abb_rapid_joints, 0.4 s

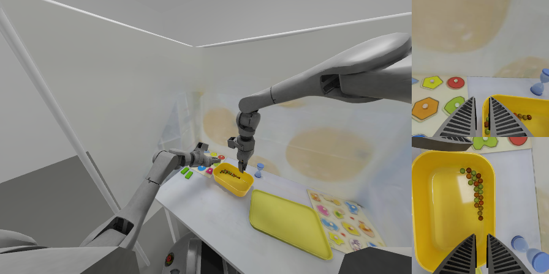R joints 48 -25 -133 -88 118 -63 -9, 393 -195 103, 13 -12 -98, 72 -67 18, 18. L joints 54 13 17 -108 -16 60 -25, 485 -54 104, 58 -65 -49, -67 -72 17, 22. Base. Camera -126 24 592, 89 0 -46, 0 -100 0
T_ROB_R: MoveAbsJ [48.1,-25.4,-133.4,-88.4,117.7,-63.4,-9.0], vmax, fine, tool0;
T_ROB_R: g_MoveTo 17.9;
T_ROB_L: MoveAbsJ [54.2,12.8,17.4,-108.4,-15.6,59.9,-24.8], vmax, fine, tool0;
T_ROB_L: g_MoveTo 22.3;
Set_base [0.0,0.0,0.0];

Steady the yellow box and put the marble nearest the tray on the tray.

T_ROB_R: MoveAbsJ [46.6,-23.3,-134.2,-88.9,121.6,-60.4,-16.3], vmax, fine, tool0;
T_ROB_R: g_MoveTo 17.6;
T_ROB_L: MoveAbsJ [55.3,12.7,18.1,-106.9,-15.1,57.1,-24.7], vmax, fine, tool0;
T_ROB_L: g_MoveTo 21.8;
Set_base [-0.1,0.0,0.0];
